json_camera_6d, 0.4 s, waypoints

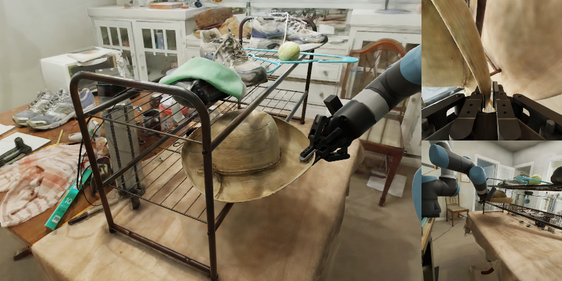R 222 37 647, -77 64 -4, 60 73 33, 9. Camera 553, -3 -86 -50
{"arm": {"position": [0.222, 0.037, 0.647], "rotation": [-0.234, -0.228, 0.945, 0.597, 0.734, 0.325], "gripper": 0.009}}

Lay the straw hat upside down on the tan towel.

{"arm": {"position": [0.309, 0.006, 0.582], "rotation": [-0.510, 0.126, 0.851, 0.707, 0.626, 0.331], "gripper": 0.000}}
